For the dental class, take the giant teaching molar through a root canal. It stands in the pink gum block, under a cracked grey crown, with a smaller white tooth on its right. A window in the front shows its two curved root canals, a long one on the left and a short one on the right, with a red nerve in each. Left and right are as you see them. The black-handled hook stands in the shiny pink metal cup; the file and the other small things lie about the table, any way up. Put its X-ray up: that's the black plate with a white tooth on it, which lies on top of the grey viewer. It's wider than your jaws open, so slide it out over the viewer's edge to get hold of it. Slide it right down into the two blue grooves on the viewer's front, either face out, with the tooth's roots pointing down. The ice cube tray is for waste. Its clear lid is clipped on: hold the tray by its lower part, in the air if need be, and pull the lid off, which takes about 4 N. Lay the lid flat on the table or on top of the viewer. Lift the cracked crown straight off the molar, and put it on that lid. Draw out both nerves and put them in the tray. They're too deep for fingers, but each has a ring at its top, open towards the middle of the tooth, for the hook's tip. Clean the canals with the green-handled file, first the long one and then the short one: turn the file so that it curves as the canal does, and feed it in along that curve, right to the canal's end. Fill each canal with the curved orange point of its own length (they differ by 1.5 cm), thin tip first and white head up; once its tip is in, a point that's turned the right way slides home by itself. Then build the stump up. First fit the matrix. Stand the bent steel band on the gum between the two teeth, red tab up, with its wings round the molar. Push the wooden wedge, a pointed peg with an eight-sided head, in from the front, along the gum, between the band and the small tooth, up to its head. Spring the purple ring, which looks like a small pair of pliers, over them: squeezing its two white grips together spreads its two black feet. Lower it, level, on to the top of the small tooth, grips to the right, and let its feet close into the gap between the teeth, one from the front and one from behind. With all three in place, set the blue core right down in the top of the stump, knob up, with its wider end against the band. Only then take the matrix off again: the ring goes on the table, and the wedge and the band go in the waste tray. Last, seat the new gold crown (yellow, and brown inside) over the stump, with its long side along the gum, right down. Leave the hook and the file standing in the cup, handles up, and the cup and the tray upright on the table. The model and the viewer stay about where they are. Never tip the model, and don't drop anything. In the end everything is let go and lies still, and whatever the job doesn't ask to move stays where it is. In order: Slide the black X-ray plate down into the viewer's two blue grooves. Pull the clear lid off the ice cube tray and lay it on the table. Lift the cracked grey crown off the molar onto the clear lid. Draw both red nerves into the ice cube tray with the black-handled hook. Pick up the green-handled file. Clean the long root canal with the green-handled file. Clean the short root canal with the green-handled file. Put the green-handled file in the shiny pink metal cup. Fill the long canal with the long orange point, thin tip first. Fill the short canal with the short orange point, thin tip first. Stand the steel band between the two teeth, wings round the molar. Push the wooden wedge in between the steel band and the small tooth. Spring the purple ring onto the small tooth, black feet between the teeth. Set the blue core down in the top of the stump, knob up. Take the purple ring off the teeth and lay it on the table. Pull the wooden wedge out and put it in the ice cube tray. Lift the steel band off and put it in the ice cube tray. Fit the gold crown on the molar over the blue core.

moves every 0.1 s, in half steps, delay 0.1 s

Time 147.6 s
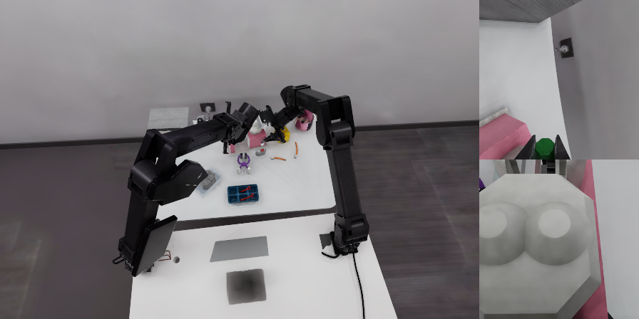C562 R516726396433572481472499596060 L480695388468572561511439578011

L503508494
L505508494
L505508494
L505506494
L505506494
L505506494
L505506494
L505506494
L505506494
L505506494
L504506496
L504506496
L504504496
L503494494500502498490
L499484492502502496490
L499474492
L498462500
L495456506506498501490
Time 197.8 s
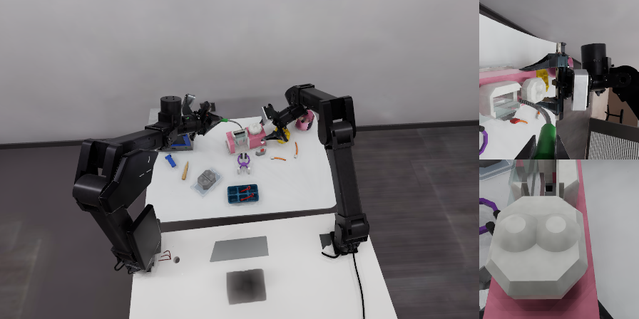C562 R515722396423559477471499596060 L481681384574548548547413514011

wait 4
L502512502502498500490
L504524504
L504534502
L502542500
L504540498
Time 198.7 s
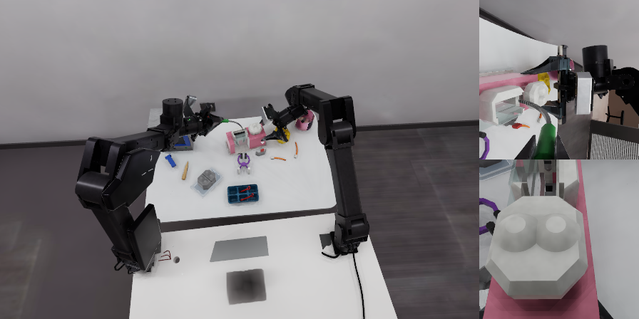C562 R515722396423559477471499596060 L482685385574546549547413512011

L504540498
L502536498
L500532500
L500522498
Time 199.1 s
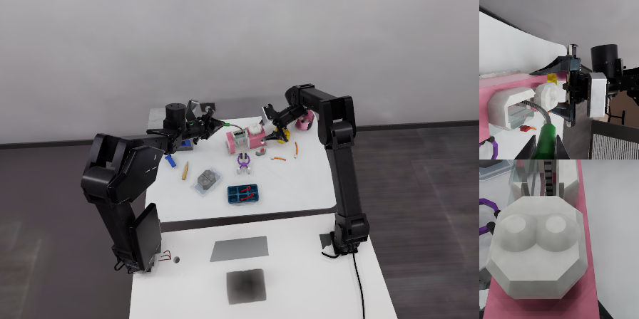C562 R515722396423559477471500596060 L482690385574546549547413512011

L500516498
L500510498
L498512498
L498512498
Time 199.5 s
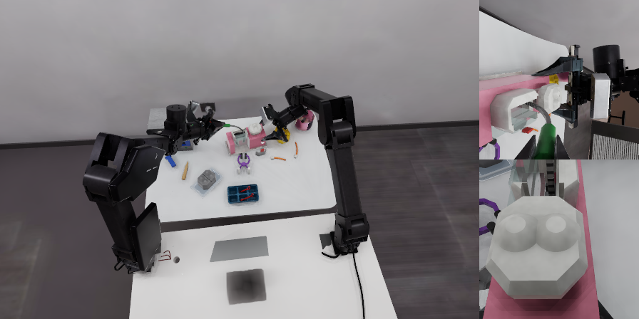C562 R515722396423559477471500596060 L483691385574546549547413511011

L498510498
L498508496
L498506498
hold
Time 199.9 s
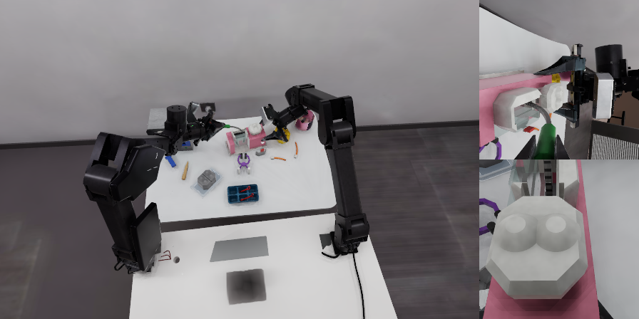C562 R515722396423559477471500596060 L482692385574547549547413513011

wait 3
L500502498
L498504498498500502490
L498502498
hold
hold
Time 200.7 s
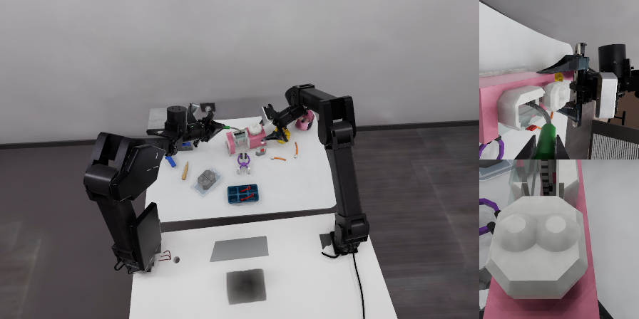C562 R515722396423559477471500596060 L482693384573548548547413514011

hold
L500502502
L500504502
L502508502
L502510504
L502508504500500502490
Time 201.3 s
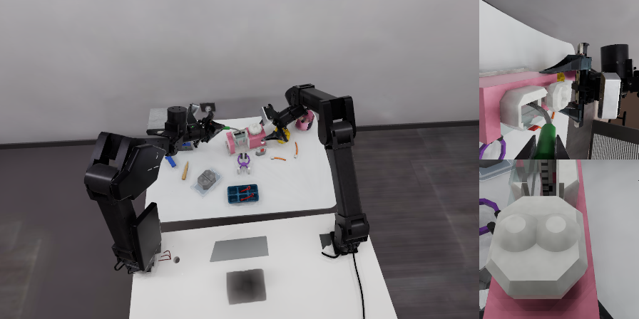C562 R515722396423559477471500596060 L482694385573549548548413515011

L504508504
L504508502498500500490
L502510502
L502504502
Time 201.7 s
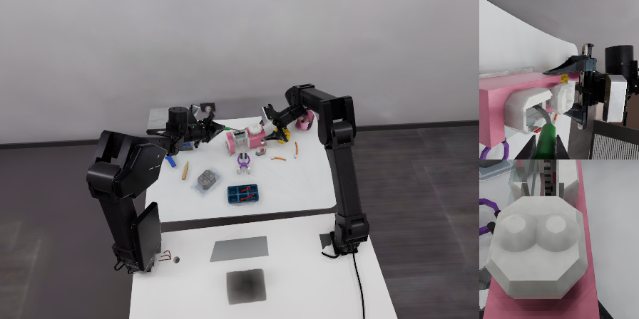C562 R515722396423559477471500596060 L482696385573549548548414516011

hold
hold
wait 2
L506500501501500506490
L510502499505500513490
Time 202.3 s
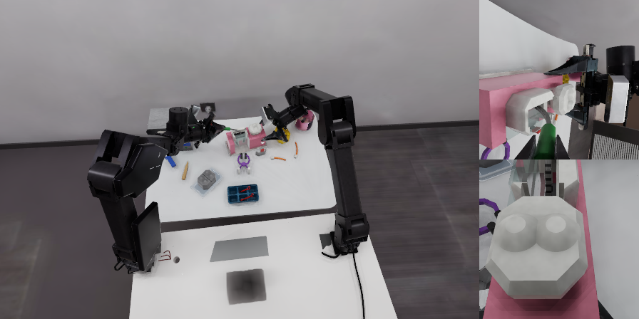C562 R515722396423559477471500596060 L483696385573550548548414516011

L512508497500500518490
L510512499496500522490
L510510499494500521490
L510512499494500521490
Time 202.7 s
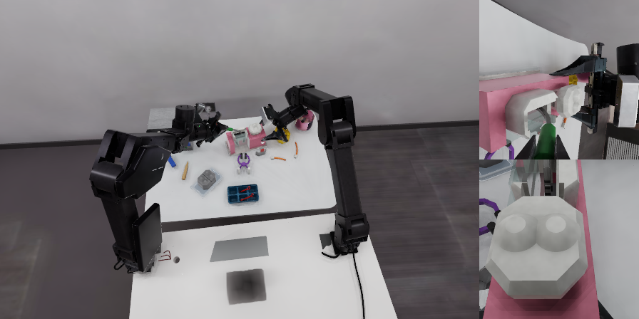C562 R515722396423559477471500596060 L486697386567558547557420517011

L510512499494500519490
L510514499494500519490
L508516499494500521490
L508514499494500521490
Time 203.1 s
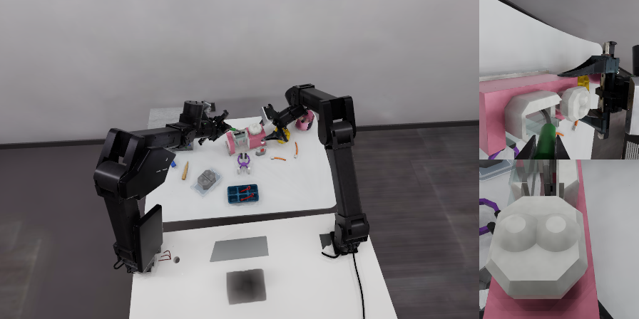C562 R515722396423559477471500596060 L488698386560566545566427519011

L508510501494500518490
L508506503497500512490
L504504502499500508490
L502504500
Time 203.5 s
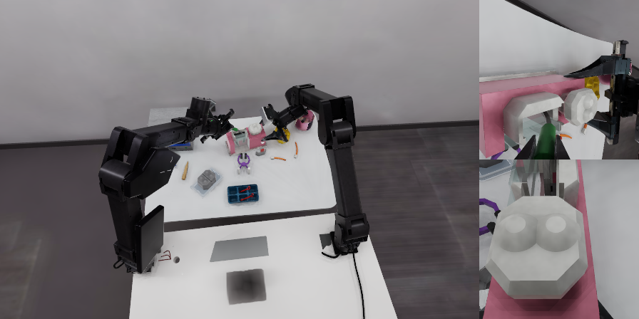C562 R515722396423559477471500596060 L490698387555571543571432521011

L500504500
L500504500
L500504500
L500504500
L500504500
L498504500
L498504498
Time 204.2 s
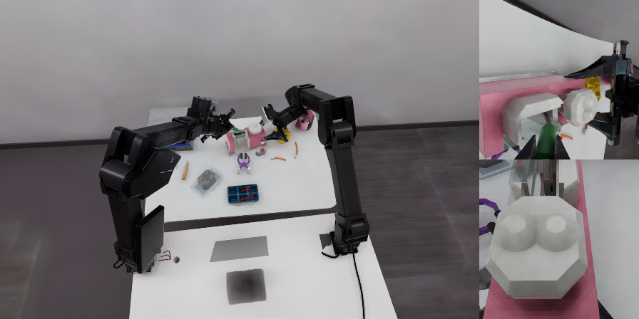C562 R515722396423559477471500596060 L490698387555571544571433521011

L500504498
L498504498
L498504498
hold
L502494498501500488490
L504482498505502474490
L498478496503502468490
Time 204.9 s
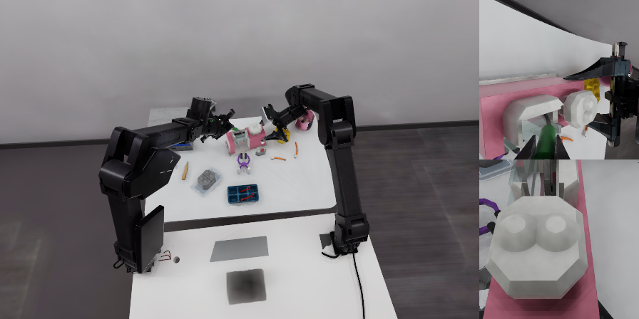C562 R515722396423559477471500596060 L489699387557569546569430519011

L497474494503502466490
L497470492505504466490
L495464491506506464490
R502502502 L495460491508508465490
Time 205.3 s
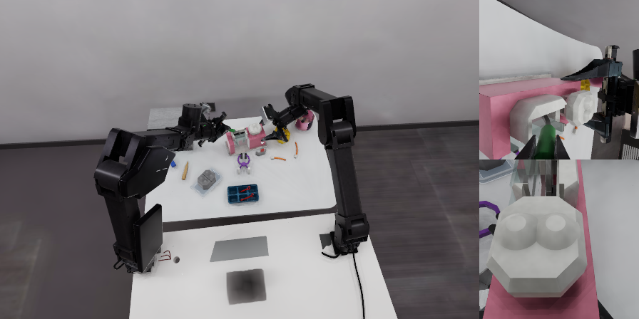C562 R515721395422557476472501596060 L486699386564559548559421518011

R504510504 L493458491508508465490
R508514505503500494490 L495456491509508467490
R512516505503500494490 L497452492509510471490
R512514505503500494490 L495466489501506486490
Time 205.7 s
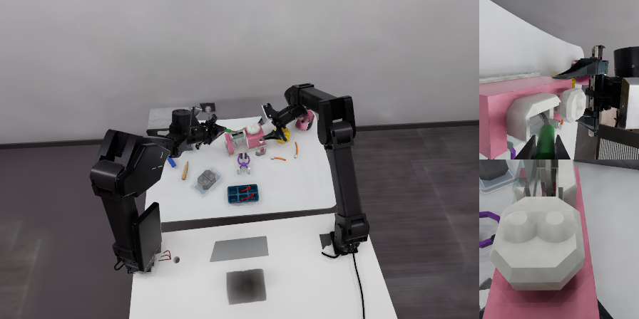C562 R514720395421556476471501596060 L483698385572548550548414514012

R512514505503500494490 L493480487494504497490
R510510505503500494490 L493482489492502501490
R508508503503500494490 L493478493
R506506503 L496460496498502500490
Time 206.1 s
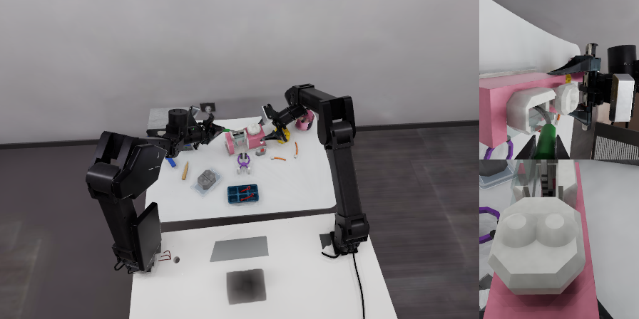C562 R514721395422557476471500596060 L482695384572550548549414516012

R504504502 L496450496
R504504502 L495438493
L495432493496502496490
L496428500503502494490
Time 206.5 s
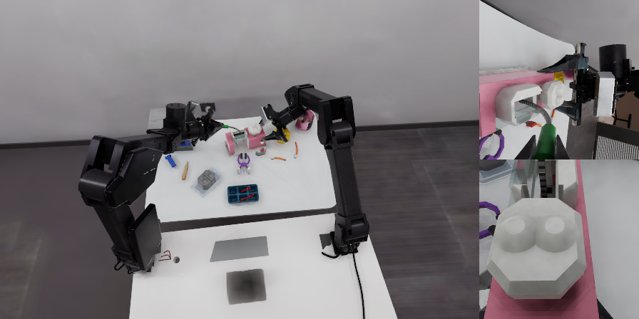C562 R515721395423559476471500596060 L481687384571551548550415516011

L496432504507502493490
L498454502505502492490
L500472500501504494490
L500482496499504494490
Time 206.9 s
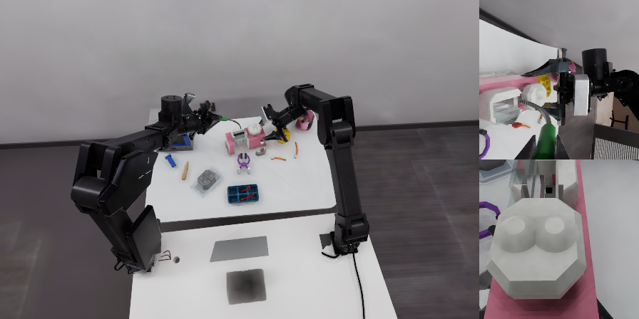C562 R515721395423559476471500596060 L481680385571549550549414514011

L500484496501504494490
L500484496501504494490
L502484496501504494490
L502486496
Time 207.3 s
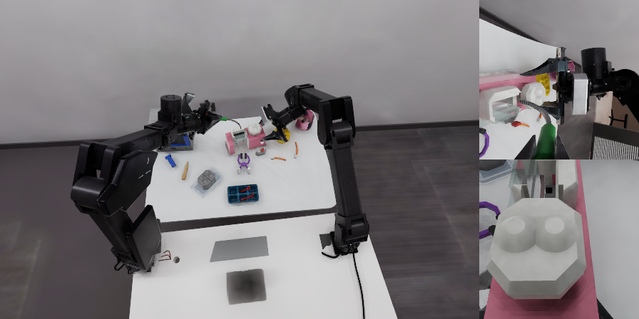C562 R515721395423559476471500596060 L481680384572549549549414514011

L500490498
L500494500
hold
hold
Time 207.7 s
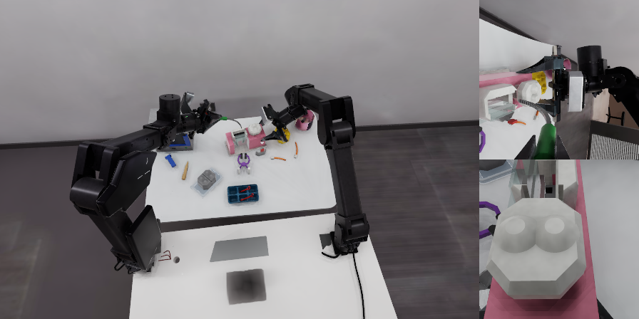C562 R515721395423559476471500596060 L481679384573548549548413514012

hold
R498498504500504500490
R495496506500508500490
R495498508502512500490
R493498507502512500490
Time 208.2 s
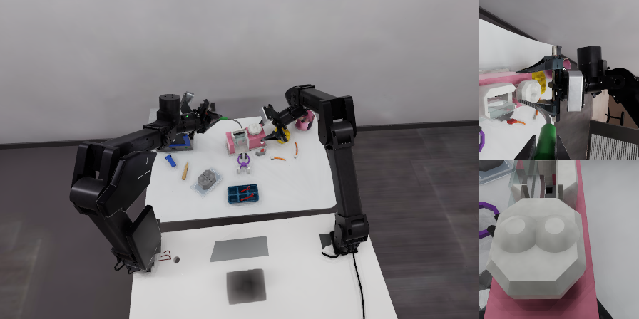C562 R515722395422559479474500597060 L481678384573548549547413514012

R491498507502512500490
R491498507502512500490
R491498505500510500490
R492500503500508500490
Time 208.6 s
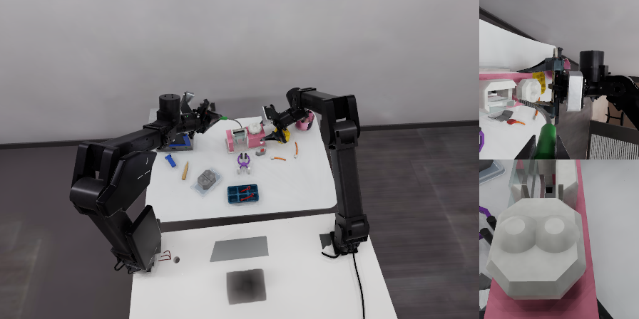C562 R515721396421559484481501598060 L481678384573547549547413513012

R494500501
R494500501
R494500501
R494500501
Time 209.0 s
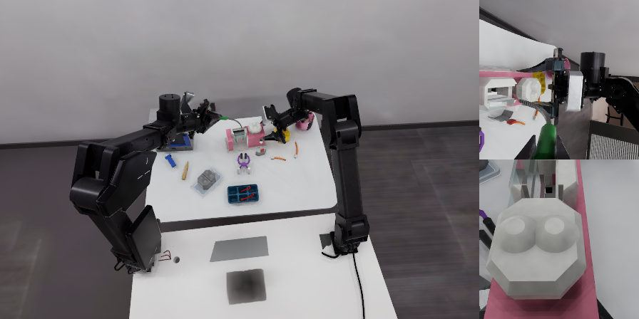C562 R515721396421559485482501598060 L481678384573547549547413513012

R494500501
R494500499
R494500499
R496500500
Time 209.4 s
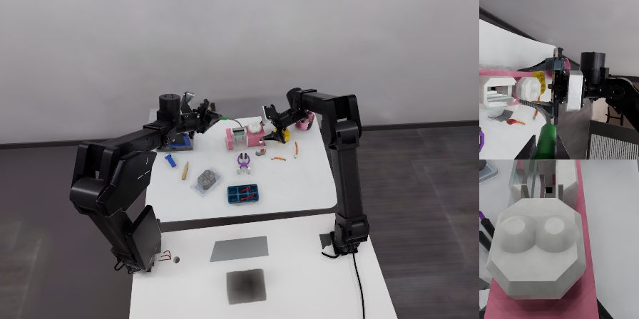C562 R515721396420559486483501599060 L481678384573547549547413513012

hold
hold
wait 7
R498500498500500502518
R498500498500500502518
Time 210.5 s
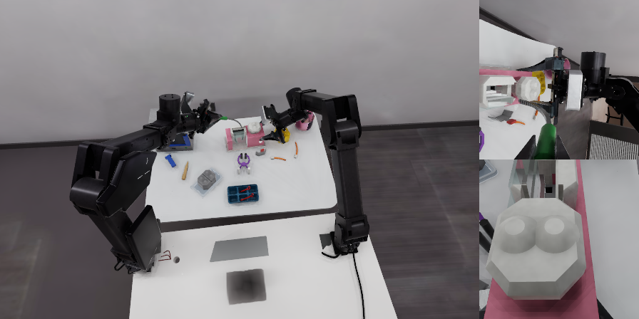C562 R515721396421559486483500599061 L481678384573547549547413513012

R498500498500500500516
R507504495
R511506495
R509506495
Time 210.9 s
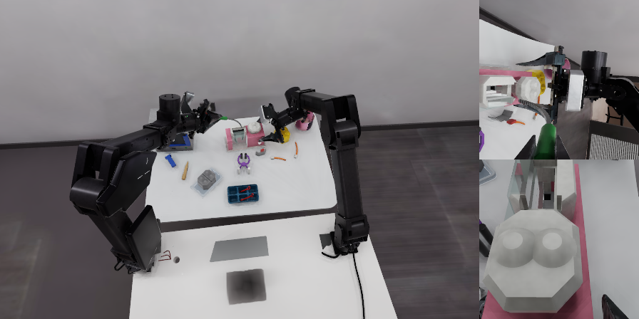C562 R514721397420559487483499598077 L481678384573547549547413513012

R504504496
R504502498
R504498500
R512492501
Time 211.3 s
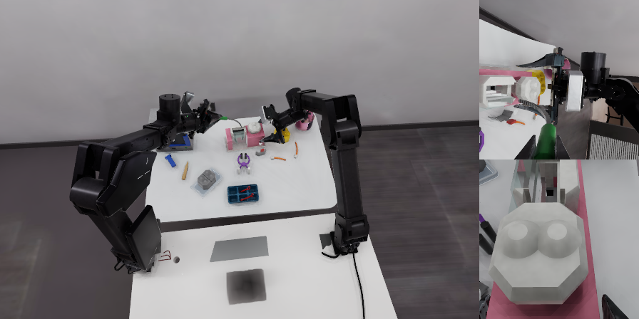C562 R514721396420559486483500599077 L481678384573547549547413513012

R520486502
R538476504
R554472505502498498500
R555466512515498491460
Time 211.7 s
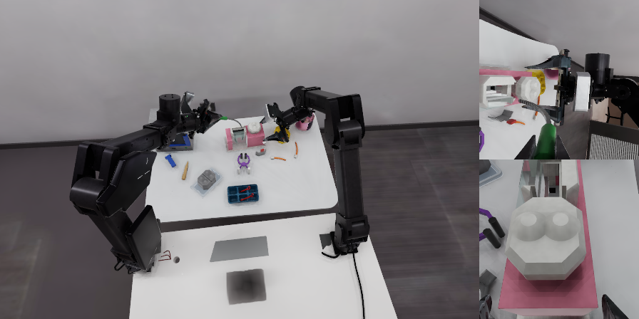C562 R520717397420559486483500599077 L481678384573547549547413513012

R551464515527498487460 L502500502498498500490
R528452499544500478464 L510500503494492495490
R512446481555502473483 L516500504491488491490
R493430469567502469494 L528502505485480484490
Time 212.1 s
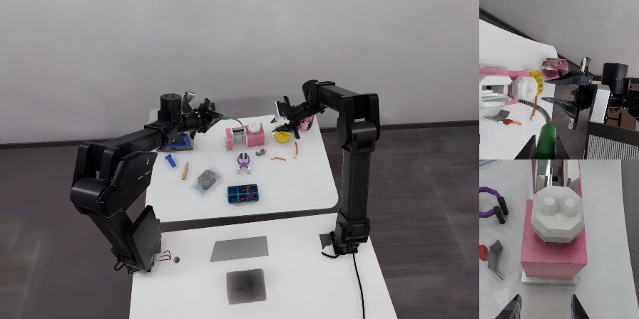C562 R528708395428569501482480596029 L483677384573546550544412516012

R484422464574504467500 L536506506480474478490
R485424466571504469500 L554512505471468469490
R490428475567504471500 L563518508464462462490
R498446480555504475500 L576526508458456456490
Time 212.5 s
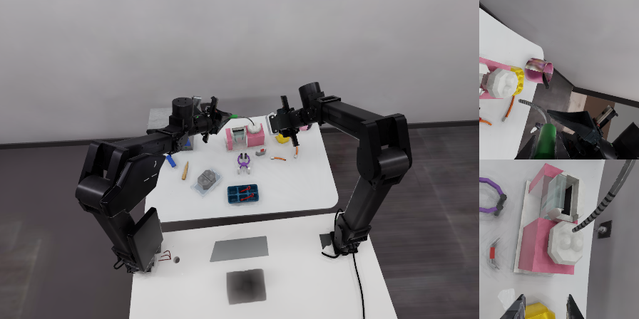C562 R525692386442575533474445579029 L493678385572541556524410536012

R500456482544502478500 L582534508457454451490
R501472490530502485500 L574546507458456454490
R500480496521502492500 L563550508460458458490
R502492502510502497500 L549544509467464467490
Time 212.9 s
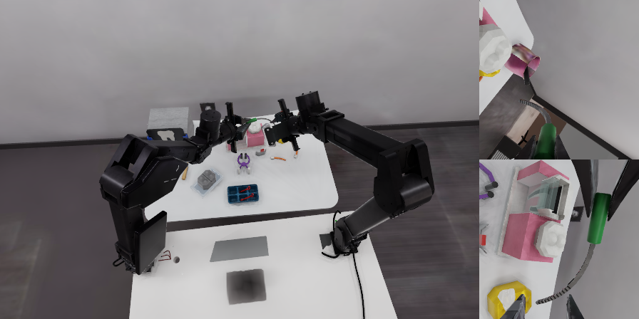C562 R524685381449572547467433566029 L508686385568538563489421560012

R501498506 L540540506475472473490
R499500508 L524534504484482482490
R499500508 L512530501489488491490
R499500508 L502516502494494497490
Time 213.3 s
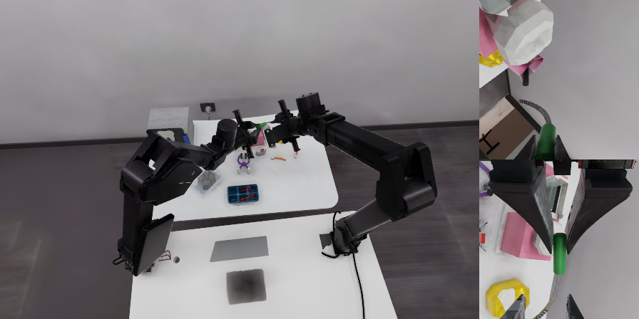C562 R524685381449571548467432566029 L515692385565537566472431567012

R499500510 L500508504
R499500506 L498506504
R500502504 L496510502
L496510502
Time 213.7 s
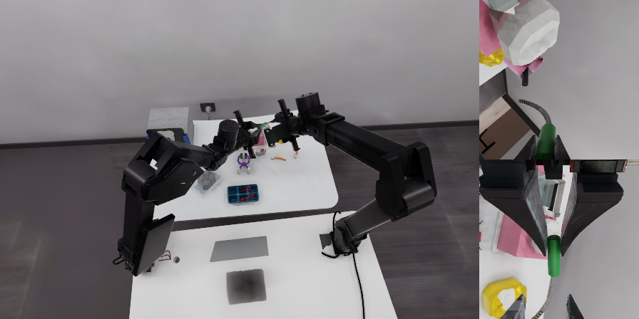C562 R524685382449571549467431565029 L515692386565537566471431567012

L496510502
L496510502
L496506502
L498504500
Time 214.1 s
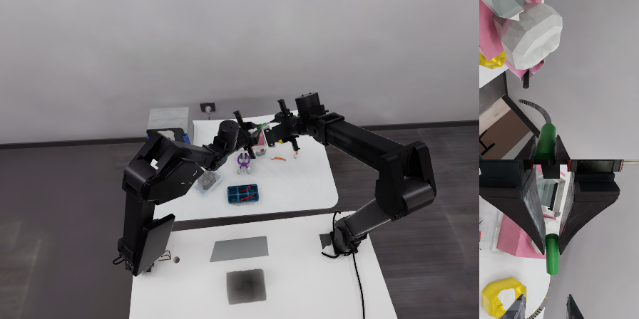C562 R524685382450571549467431565029 L515693386564538566471431567012

hold
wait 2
R491506511502502500500
R482512520
R475524528502504502500
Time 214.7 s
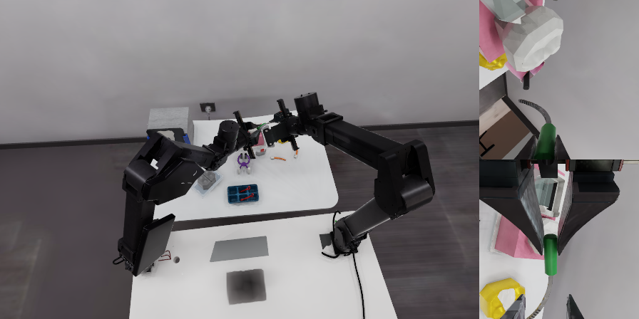C562 R523686384450571550467431565029 L515693386564538567471431567012

R473530531
R477528526
R482520518
R487514513
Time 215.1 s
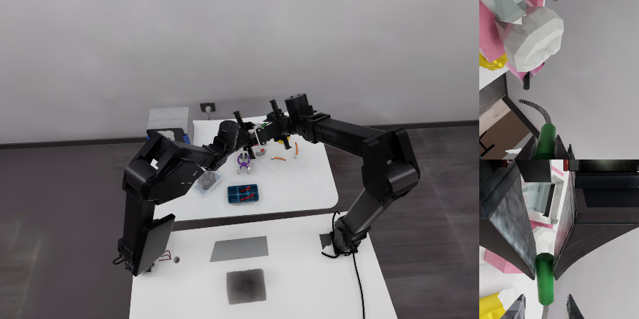C562 R518692388450570551468431565029 L515693386564538567471431567012

R491514509
R496508504
R500502500498500500500
R502500498498500500471
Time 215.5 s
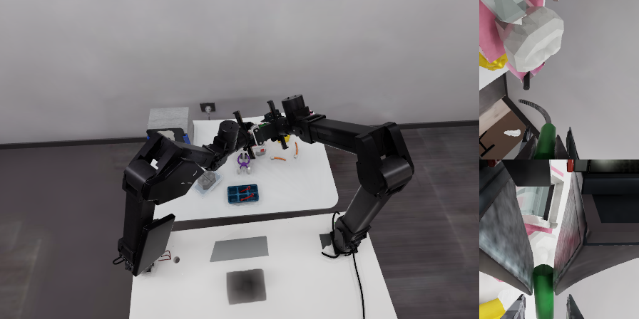C562 R517694389450570551468430564029 L515693386564538567471431567012

R502500498498500500471
R502502498498500500484
R502500498498500500489
R502500498498500500489
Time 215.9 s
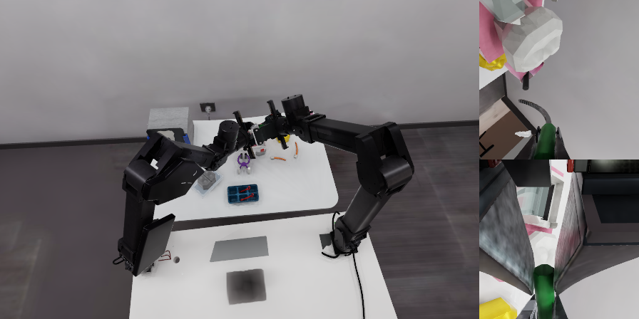C562 R517694389450570551468431565011 L514693386564538567471431567012

R500500498500500502489
hold
hold
hold
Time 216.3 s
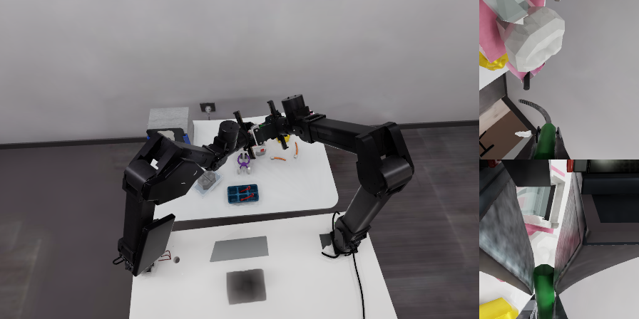C562 R517694389450571550468431565011 L515693386564538567471432567012

hold
L498500502500498498514
L498498502500498498512
L500498502500500500509
